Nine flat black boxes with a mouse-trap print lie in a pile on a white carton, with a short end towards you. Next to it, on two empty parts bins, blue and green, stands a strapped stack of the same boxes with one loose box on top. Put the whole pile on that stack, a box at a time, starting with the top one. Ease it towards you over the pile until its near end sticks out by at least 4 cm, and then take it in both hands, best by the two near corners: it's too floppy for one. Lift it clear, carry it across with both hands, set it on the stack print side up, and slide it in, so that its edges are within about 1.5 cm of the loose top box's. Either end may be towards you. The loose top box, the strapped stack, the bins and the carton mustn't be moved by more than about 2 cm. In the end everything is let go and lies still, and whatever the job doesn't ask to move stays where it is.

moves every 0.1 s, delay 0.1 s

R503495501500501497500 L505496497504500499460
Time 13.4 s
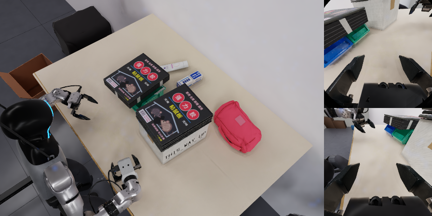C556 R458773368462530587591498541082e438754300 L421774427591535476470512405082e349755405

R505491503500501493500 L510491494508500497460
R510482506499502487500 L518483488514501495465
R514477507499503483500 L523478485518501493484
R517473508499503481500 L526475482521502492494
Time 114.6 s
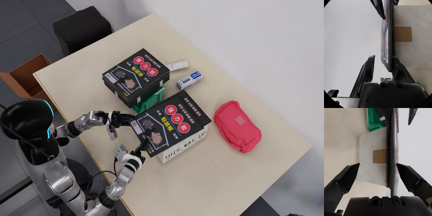C556 R481757375528541587540413529082e437762310 L475745396600500494500600500032e391768392

R505475493507499492500 L499502501
R509474492509498488500 L497503501
R512483490512497485460 L494504499
R514492488512497485460 L493504498500501500500
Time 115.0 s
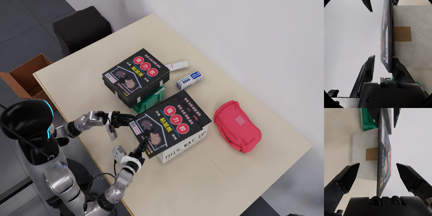C556 R482750372531534589533408524082e437761309 L475745396600501494499600500032e391768392

R509498490509498489464 L494502497
R508500492507498490484 L495502497
R507501493507499491494 L495502497
R507502493506499492500 L495503497
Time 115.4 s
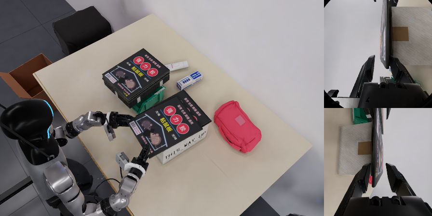C556 R486748369533518593517402513034e436761308 L473746396600500494500600500032e389768391

R506501495506499492500 L496502497
R504501496504499494500 L497502497
R504500496504499494500 L497502498
R505500496505499494500 L496503498
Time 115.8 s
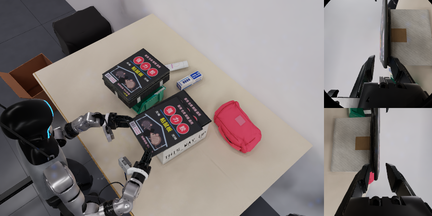C556 R489748367533508594507400506033e436761308 L472747395600500493500600499032e388769390

R505500496505499494500 L496502498
R503501498503499497467 L497502499500500501468
R500501500501499499467 L499501500501500500468
R499500501501500500481 L499503500501500501481
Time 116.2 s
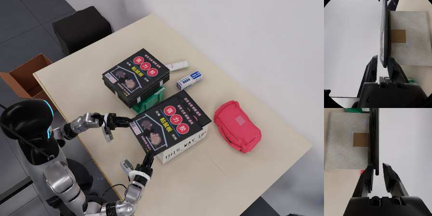C556 R491748365533502595501400502013e437761309 L471747395600500493500600499013e387769390

R499500501501500500494 L499502500501500500494
R499500501500500500494 L499501500500500500494
R499499501500499500494 L500501500500500500494
hold
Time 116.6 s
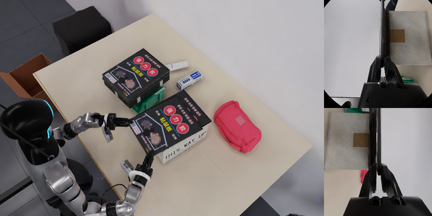C556 R491748365533502595501400501007e437761309 L471747395600501493499600499007e387769390

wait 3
R498490503 L498491502
R497480505 L497481504
R490477517501498499494 L489478514501498500494
R484480527 L482481524
R479488535500497500494 L477489532500497500494
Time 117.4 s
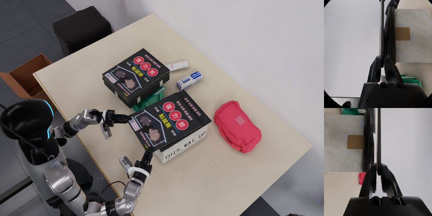C556 R489743368531502595501400502007e438761310 L469742397600501494499600499007e388769392

R478492537500497499494 L476493534500497500494
R478495539500496499494 L475495535500497500494
R477497539500496499494 L475497535500497500494
R477497539500496499494 L474498536500497500494
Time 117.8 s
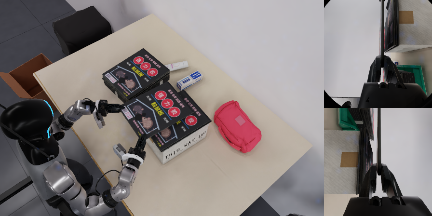C556 R482741381528502596502400502007e437764316 L461740409600501498499600499007e382768398

R476498539500497499494 L474498536499496500494
R477498540500497499494 L475498536499496499494
R477499540500497499494 L475499537499496499494
R476498540500496499494 L475499537500497499494
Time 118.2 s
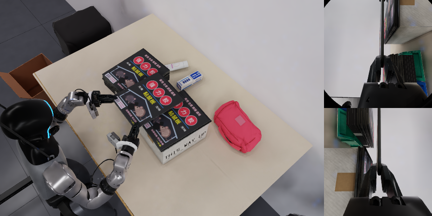C556 R475740394524502597502400502007e436766325 L452739421600501502499600499007e375766404

R476499540500496499494 L474499537500497499494
R475499540501496498494 L474499537500497499494
R475500541501496499494 L473499537500496500494
R475500541501496499494 L473500537500496500494
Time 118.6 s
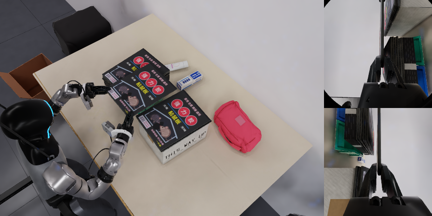C556 R469741405521503598502400502007e434767333 L445740431600501505499600499007e369763408

R475500541501496498494 L473500538500496499494
R475500541501496498494 L473501538500496499494
R474501541501496498494 L472502538500496499494
R474502540501496499494 L472503537500496499494
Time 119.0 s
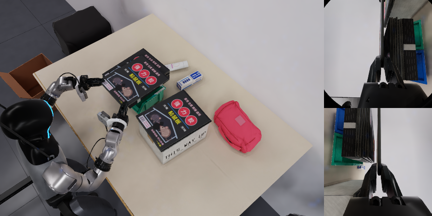C556 R461742419517503599502400502007e432766342 L436741445600501509499600499007e364759412

R481507528501497499494 L479509526500497499494
R487511517501498498494 L487513515
R491506508502499498540 L493507507501499499540
R493501505502499499540 L495502505501499500540
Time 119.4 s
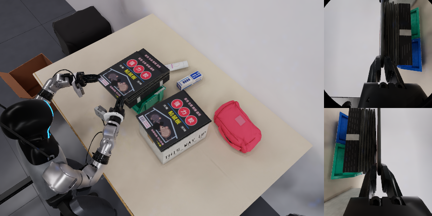C556 R457746427514503599501400503012e430765346 L431745452599501510499600497011e362756414

R493497503502499499530 L496498506501498500538
R493497503501498499509 L496497506501497500518
R493496503 L496497506501498500506
R493496503 L496496505
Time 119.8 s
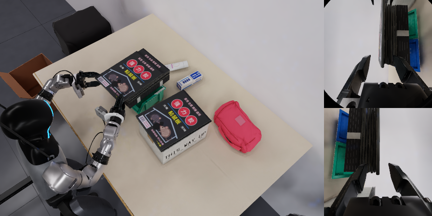C556 R457747427516503599501400503046e430765345 L431746451600501510499600497053e362756414

R492496504 L496496506
R492496504 L496496506
R492496503e503499499 L496496506e496497502
R492495503e506499498 L496496506e496497501
R482495496502499500500 L488498497
R481492496503499500500e493504494 L488499497e489500494
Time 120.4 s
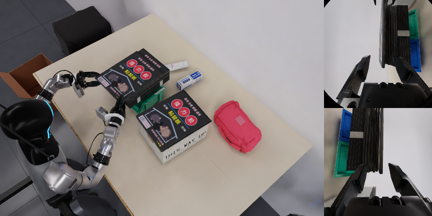C556 R457748427516504599501400504046e431766344 L431747451600501509499600498054e362756414

R475493490503500499500 L482496491501500499500
R481493495e492504493 L487493497e491499496
R486493497e497502495 L490493500e494499498
R481493494502500498500 L487493496
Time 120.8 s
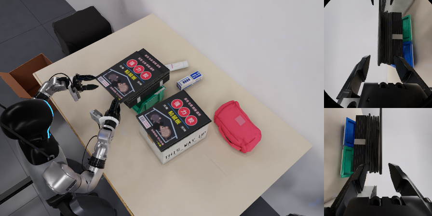C556 R452748424516504599502400503046e428768340 L427748448600502509498600497054e358757411

R484494494e494503493 L488495496e491499494
R486493497e498501495 L490495499e493499496
R482493494503500499500 L487495496502500499500
R484494494503500500461 L487496497501500499460
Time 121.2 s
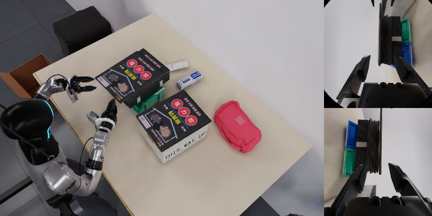C556 R449749422517504598501400504046e427768338 L425748445600501508499600498054e356757409

R486492496503500499461 L490495498501500499460
R492491501502499499475 L495494503501499499466
R494493502502499499495 L495495504501498499486
R494494502 L495496505
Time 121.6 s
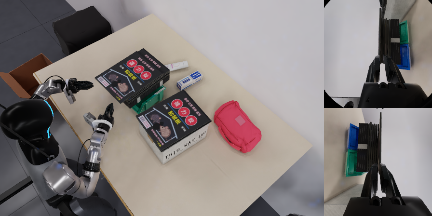C556 R446749420518504598501400503004e426769336 L423748444600501506499600497007e355757408

R494493502 L495496505
R494494502 L496496505
R494494502 L496497505
R501494508 L502497511501494500500
R507494513 L508497516501490500500
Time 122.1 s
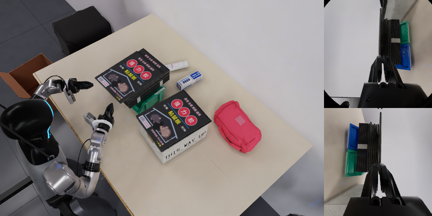C556 R446748420518503598500400503003e427769337 L423747444600500507500600498005e355757408

R513495518 L514498521501487501500
R513497517 L514500521501487502500
R510497516 L511500519501488502500
R508497513 L508501516501490502500
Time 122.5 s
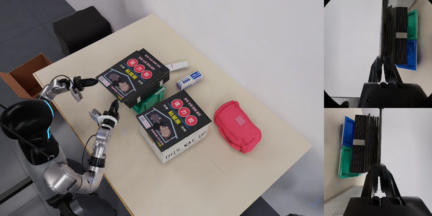C556 R451748425518503598499400503003e430767340 L428746448599499517502600498005e359760408

R503496509 L504500512501493502500
R501496508 L503499511501494502500
R500495508 L502499510501494502500
R501494509 L503499511501494501500
